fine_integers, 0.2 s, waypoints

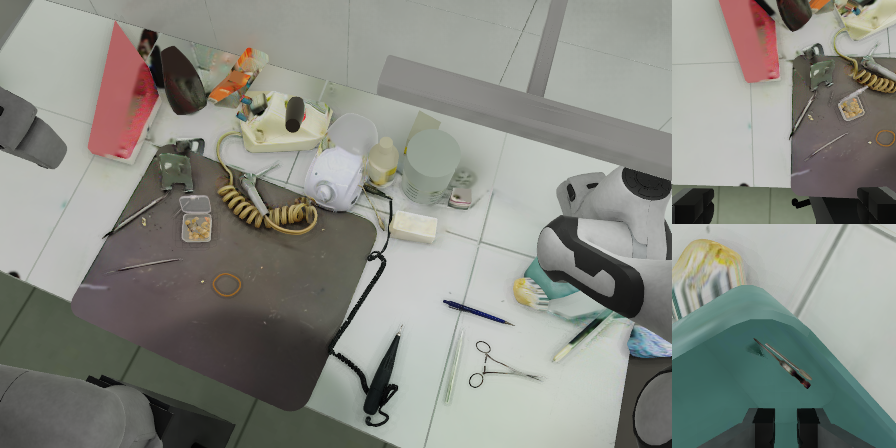R 616 -299 53, -1 0 -100, 84 55 -1, 12. L 308 553 337, 4 0 -100, 3 -100 0, 78. Camera 112 -33 1105, 33 14 -93, 39 -92 0
61558,-29896,5273,-14892,-27616,100,1245,30827,55277,33715,-31393,-546,-608,7800

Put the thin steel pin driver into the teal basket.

61452,-29906,5459,-14912,-27588,112,1421,30819,55273,33719,-31389,-543,-607,7800
